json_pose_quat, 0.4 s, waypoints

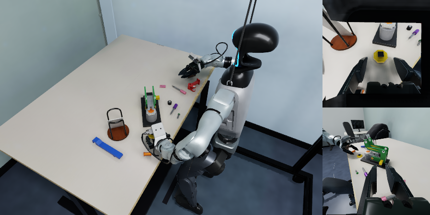R 273 -109 143, 44 88 -17, 89 -45 0, 20. L 231 221 41, 70 -53 -48, -61 -79 -1, 65. Camera -94 711 843, 35 -59 -73, -86 -52 1
{"right": {"position": [0.273, -0.109, 0.143], "rotation": [0.337, -0.652, -0.403, -0.547], "gripper": 0.020}, "left": {"position": [0.231, 0.221, 0.041], "rotation": [0.160, 0.815, -0.278, 0.483], "gripper": 0.065}}

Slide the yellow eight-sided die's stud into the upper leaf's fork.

{"left": {"position": [0.225, 0.221, 0.035], "rotation": [0.163, 0.821, -0.274, 0.474], "gripper": 0.066}}
